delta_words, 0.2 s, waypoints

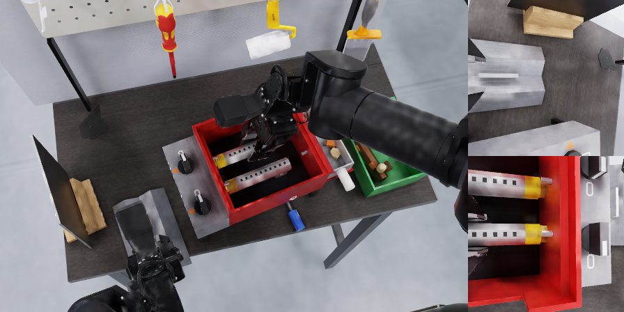R 35 862 382, -34 93 -15, -39 1 92, 33. L -150 872 188, -22 82 53, 92 0 38, 25. Camera 953, 0 92 39, 100 0 0

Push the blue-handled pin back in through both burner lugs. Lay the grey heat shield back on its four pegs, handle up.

R up 1 tipaway 0 open 4 L close 1
